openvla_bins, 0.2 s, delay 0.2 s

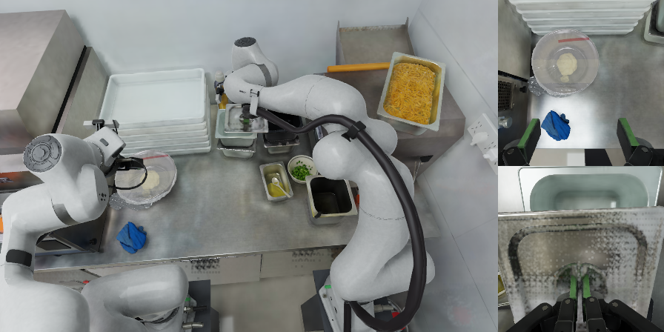R -11 -196 1147, 0 55 83, 0 -83 55, 9. L -376 3 836, -3 8 100, 100 -8 3, 91. Camera 1099, -2 -53 -85

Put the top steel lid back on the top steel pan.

129 128 128 127 128 128 0 128 128 128 128 128 128 255
